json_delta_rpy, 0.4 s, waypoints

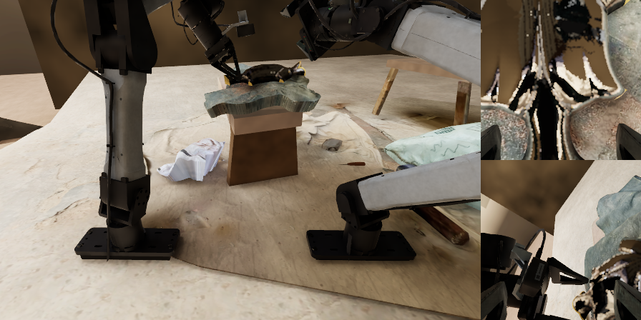R 249 -111 414, 90 44 -4, 23 -53 -82, 75. L 315 21 306, 5 -58 -81, -100 -8 -1, 78. Camera -406 -11 425, 89 3 -46, 3 -100 -1

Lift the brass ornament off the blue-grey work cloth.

{"right": {"position": {"x": 0.1, "y": -0.2, "z": 0.0}, "rotation": {"roll": -0.1, "pitch": -0.1, "yaw": 0.0}, "grip": 0.76}, "left": {"position": {"x": 8.4, "y": 0.1, "z": -17.0}, "rotation": {"roll": 2.2, "pitch": -0.8, "yaw": 2.5}, "grip": 0.78}}
